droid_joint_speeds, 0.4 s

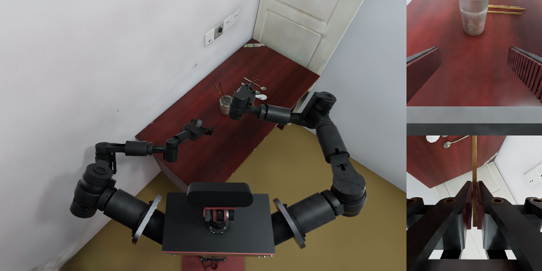R joints -15 69 31 -87 11 107 -61, 679 -194 315, 84 -32 -44, 52 73 45, 5. L joints 44 70 -24 -95 2 54 -74, 560 40 112, 67 -47 -58, -57 -82 1, 84. Camera -170 24 1293, 48 3 -88, 2 -100 -2

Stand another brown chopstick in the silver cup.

[0.35, 0.20, -0.16, 0.42, 0.31, -0.48, -1.28, 1.00, 0.00, 0.00, 0.00, 0.00, 0.00, 0.00, 0.00, 0.00]
